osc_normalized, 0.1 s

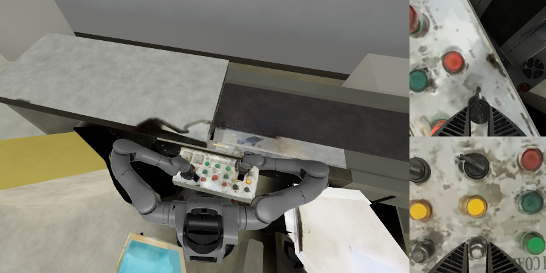R 382 -224 55, 19 -1 -98, 26 97 4, 23. L 333 109 32, 14 -10 -99, -77 62 -17, 22. Camera -122 -12 1354, 51 3 -86, 5 -100 -1

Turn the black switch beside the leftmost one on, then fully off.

[-0.068, 0.020, 0.002, -0.020, 0.009, 0.104, 0.61, 0.007, -0.006, 0.000, 0.000, -0.009, -0.052, 0.86]
